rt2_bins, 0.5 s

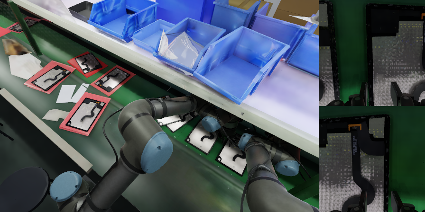R 674 -267 19, 0 24 -97, 1 -97 -24, 37. L 671 -132 21, 0 -23 -97, 0 -97 23, 36. Camera 51 -115 975, 50 37 -78, 59 -80 0

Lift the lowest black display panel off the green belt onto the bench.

0 127 128 132 128 128 127 150 128 130 129 128 128 128 150
